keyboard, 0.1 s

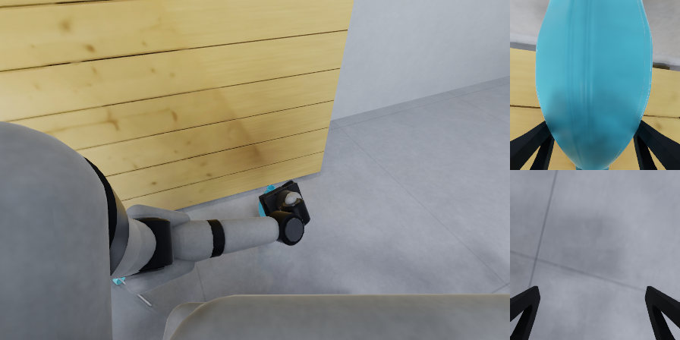R 743 663 200, 22 96 18, 63 0 -78, 89. L 51 595 473, -36 63 68, -86 6 -50, 64. Base. Camera 732, 0 71 70, 100 0 0

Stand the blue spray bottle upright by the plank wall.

L> d7 f1 w6 i2 e2 j2 x7
